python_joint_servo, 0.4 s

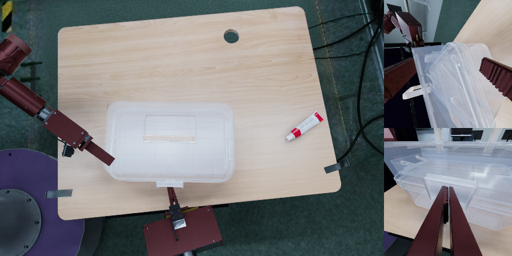R joints 37 44 -30 -89 14 -33 52, 454 -183 128, 16 93 -33, 99 -17 0, 0. L joints 31 84 -42 -114 157 -60 -83, 341 -40 144, 40 -75 -53, -25 47 -85, 92. Camera 474 -259 946, 11 23 -97, 90 -44 0
right.servo_j([0.643, 0.772, -0.528, -1.560, 0.248, -0.581, 0.914])
right.gripper.move(0.000)
left.servo_j([0.544, 1.461, -0.732, -1.990, 2.744, -1.041, -1.441])
left.gripper.move(0.092)

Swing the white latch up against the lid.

right.servo_j([0.633, 0.773, -0.517, -1.559, 0.254, -0.576, 0.908])
left.servo_j([0.534, 1.455, -0.732, -1.987, 2.732, -1.051, -1.440])
